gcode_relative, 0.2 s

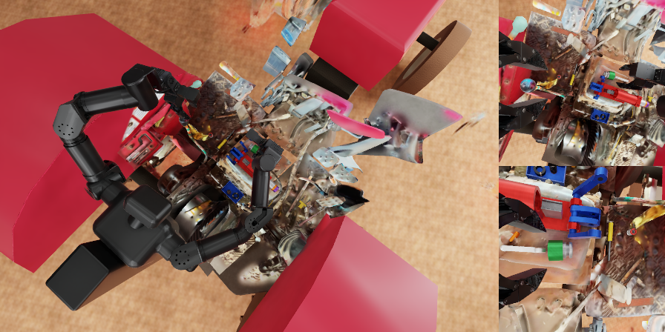R 588 -133 191, -1 25 -97, 100 7 1, 65. L 467 173 488, 4 -25 -97, -96 -28 3, 52. Camera 324 -289 1586, 12 10 -99, 66 -76 0

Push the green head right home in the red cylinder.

T1 G91 G1 X1.2 Y2.0 Z-3.5 A0.0 B0.0 C0.0 S65.8
T2 G91 G1 X0.0 Y0.0 Z0.0 A0.0 B0.0 C0.0 S52.7
